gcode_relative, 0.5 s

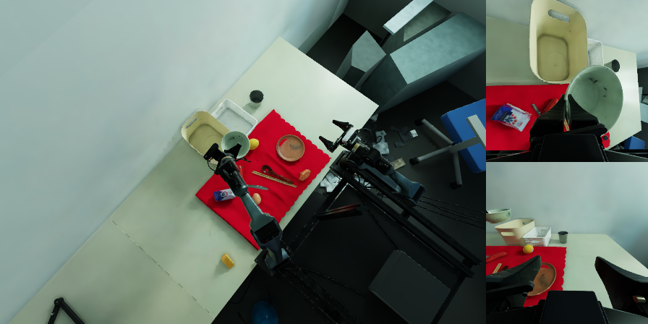R 178 -306 194, 98 -1 -19, -1 -100 -1, 100. L 456 96 228, 38 -35 -85, -4 -93 37, 4. Camera 195 311 1376, 16 -20 -97, -77 -64 1

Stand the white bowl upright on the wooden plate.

T2 G91 G1 X-37.0 Y-57.7 Z-22.2 A0.1 B0.8 C-3.2 S0.0
